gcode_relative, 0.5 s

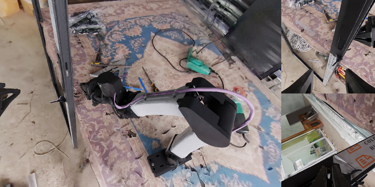R 372 15 150, 74 52 -41, -50 3 -87, 6. L 310 198 297, 60 -56 -57, -68 -74 2, 38. Camera 22 23 675, 40 -36 -84, -38 -90 20

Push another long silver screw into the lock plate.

T1 G91 G1 X-1.3 Y3.8 Z0.3 A1.2 B1.0 C-0.1 S0.0
T2 G91 G1 X0.0 Y0.0 Z0.0 A0.0 B0.0 C0.0 S38.0
